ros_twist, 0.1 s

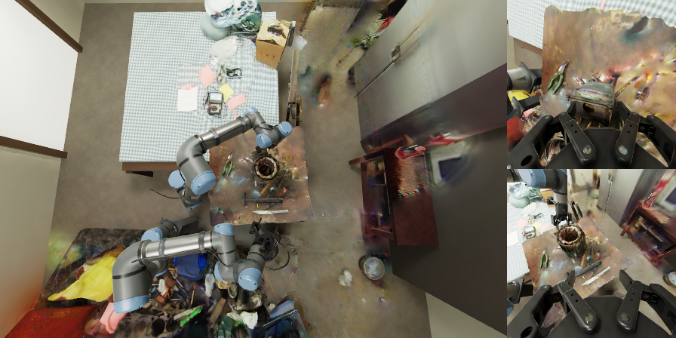R 595 156 423, 9 61 -78, 99 -14 0, 87. L 427 565 160, -28 -25 -93, 70 61 -37, 84. Camera 480 245 1391, -5 14 -99, 94 35 0

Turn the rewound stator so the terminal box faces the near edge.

right_twist: {linear: {x: 0.000, y: 0.000, z: 0.000}, angular: {x: 0.00, y: 0.00, z: 0.00}}
right_gripper: {position: 0.088}
left_twist: {linear: {x: -0.030, y: -0.017, z: 0.006}, angular: {x: -0.03, y: 0.06, z: -0.06}}
left_gripper: {position: 0.083}
